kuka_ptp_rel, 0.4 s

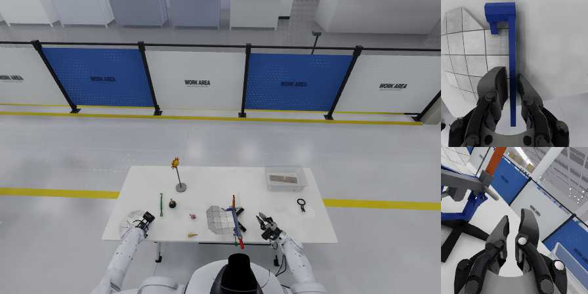R joints -81 -64 78 -77 -111 -14 -51, 464 -170 184, 64 74 21, 50 -61 61, 18. L joints 83 -34 -77 -79 65 -19 -35, 422 543 22, 52 12 -85, -42 -83 -37, 14. Camera -101 44 1323, 70 2 -71, 3 -100 0

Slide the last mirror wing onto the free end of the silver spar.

R: GRIP(17.4)
L: PTP_REL {A1 1.33, A2 1.16, A3 -1.23, A4 -1.82, A5 -1.25, A6 0.05, A7 -0.82}
L: GRIP(0.0)
